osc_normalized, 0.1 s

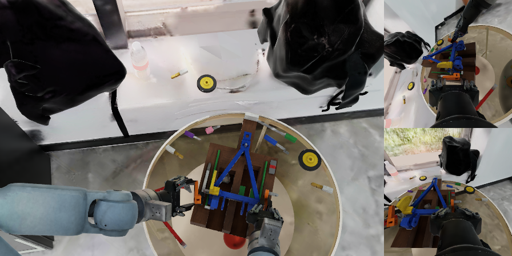R 444 -75 163, 74 10 -66, 14 -99 0, 9. L 378 115 171, 54 -40 -74, -84 -32 -44, 62. Camera 129 17 1232, 37 15 -92, 39 -92 0

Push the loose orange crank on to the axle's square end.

[0.000, 0.000, 0.000, 0.000, 0.000, 0.000, 1.00, 0.024, -0.003, 0.009, -0.021, -0.085, -0.077, 0.48]
